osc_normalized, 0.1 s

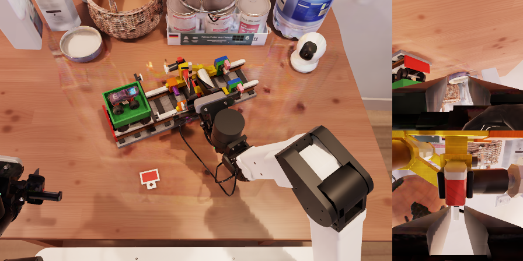R 458 -9 136, 92 40 -1, -40 92 -1, 16. L 208 323 153, 73 9 -67, 5 98 18, 28. Camera 3 -4 784, 45 -2 -90, 2 -100 3

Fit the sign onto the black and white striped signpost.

[-0.066, -0.054, 0.009, -0.015, 0.030, -0.023, 0.65, 0.002, -0.028, -0.007, 0.044, 0.033, -0.081, 0.38]
